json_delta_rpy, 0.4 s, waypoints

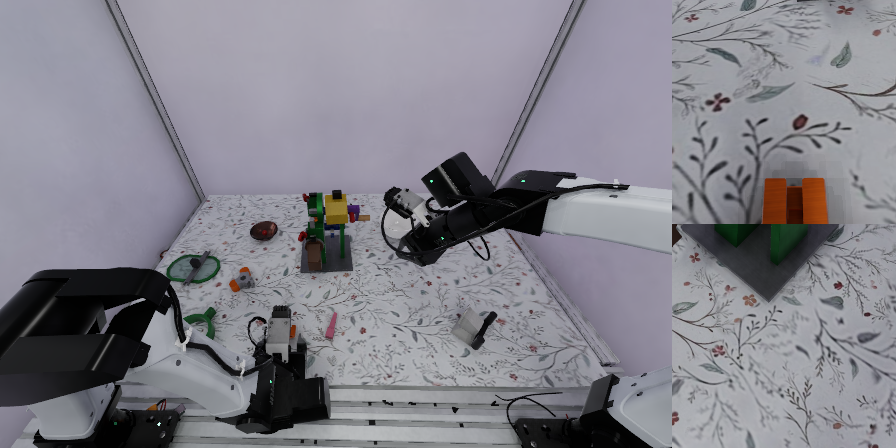R 297 -137 196, 41 39 -83, 71 -70 2, 48. L 177 131 17, 87 4 -50, 2 -100 -5, 56. Camera -74 2 598, 74 3 -67, 2 -100 -2

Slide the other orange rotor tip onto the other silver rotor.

{"right": {"rotation": {"roll": 0.1, "pitch": 0.0, "yaw": 0.0}, "grip": 0.52}, "left": {"position": {"x": 3.1, "y": -4.5, "z": -1.9}, "rotation": {"roll": -1.7, "pitch": 0.1, "yaw": 0.1}, "grip": 0.60}}
